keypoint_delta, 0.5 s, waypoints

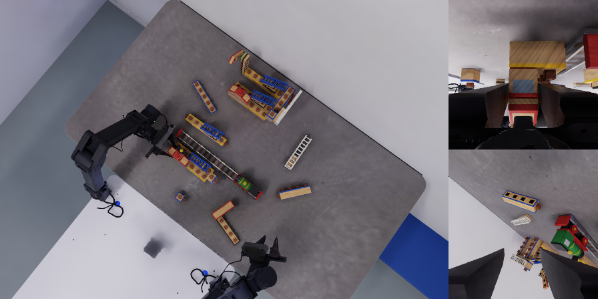R 156 1345 -150, 40 57 72, -85 52 5, 44. L -217 1471 182, 66 53 -53, 62 1 78, 31. Camera 1526, -1 99 13, 100 1 0

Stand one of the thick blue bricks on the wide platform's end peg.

R500500500497502499504497499 L506494504488494480528495528
